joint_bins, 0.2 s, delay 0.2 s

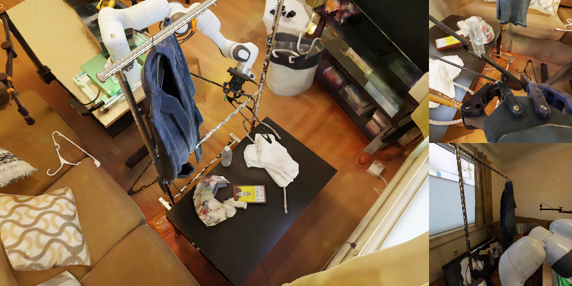R joints 65 76 -19 -67 -21 103 -42, 482 346 214, 22 -79 -57, -96 -28 2, 40. Camera 1218 -478 1825, -33 31 -89, 69 72 0

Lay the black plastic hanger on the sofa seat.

128 127 128 127 128 128 128 1
